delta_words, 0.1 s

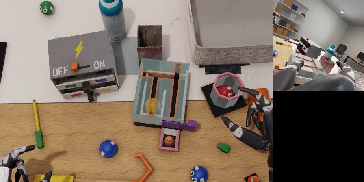R 169 710 253, -89 -12 44, 44 -47 76, 66, tips -17 81 170, -16 165 177, -33 104 137, -39 104 115, -53 104 115. L -253 703 128, 95 -16 28, -32 -61 72, 60, tips 41 96 151, 42 176 145, 50 117 107, 63 116 91, 86 113 82. Camera 876, -6 92 38, 100 6 0

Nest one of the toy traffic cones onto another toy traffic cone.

R left 4 up 4 near 2 tipaway 1 tipright 5 close 28t500504500i500492501
